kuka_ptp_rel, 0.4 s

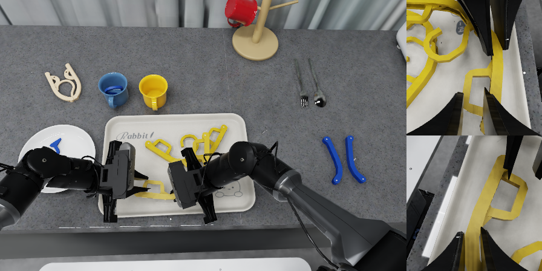R joints 38 87 -59 42 52 -96, 211 -7 61, -7 62 -78, 94 29 15, 13. L joints -18 79 -50 -57 57 108, 231 74 87, 12 -69 -71, -98 2 -19, 19. Camera 12 -16 745, 45 -7 -89, -5 -100 6

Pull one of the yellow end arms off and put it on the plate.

R: PTP_REL {A1 -0.10, A2 0.08, A3 -0.07, A4 0.04, A5 0.08, A6 -0.28}
R: GRIP(0.0)
L: PTP_REL {A1 0.23, A2 0.35, A3 -0.21, A4 0.43, A5 0.27, A6 -0.19}
L: GRIP(20.7)
